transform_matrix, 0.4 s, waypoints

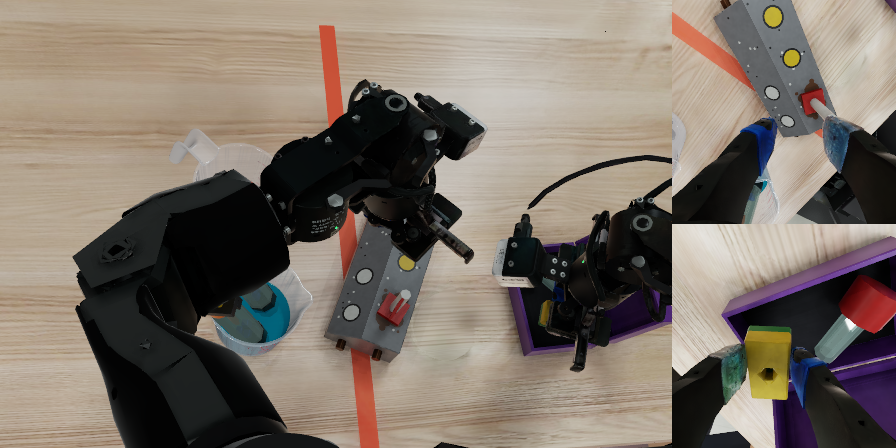R 227 -209 54, -3 -5 -100, 94 -34 -1, 26. L 289 -17 147, 0 -29 -96, -75 -64 19, 30. Camera 1 202 865, 37 -20 -91, -8 -98 18
right matrix: 0.341 0.940 -0.028 0.227 0.938 -0.342 -0.049 -0.209 -0.055 -0.009 -0.998 0.054; gripper: 0.026
left matrix: 0.664 -0.748 0.003 0.289 -0.715 -0.635 -0.292 -0.017 0.220 0.192 -0.956 0.147; gripper: 0.030

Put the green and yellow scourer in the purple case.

right matrix: 0.354 0.935 -0.021 0.237 0.933 -0.355 -0.059 -0.217 -0.062 0.001 -0.998 0.053; gripper: 0.000
left matrix: 0.664 -0.748 0.001 0.289 -0.715 -0.635 -0.292 -0.017 0.219 0.193 -0.957 0.147
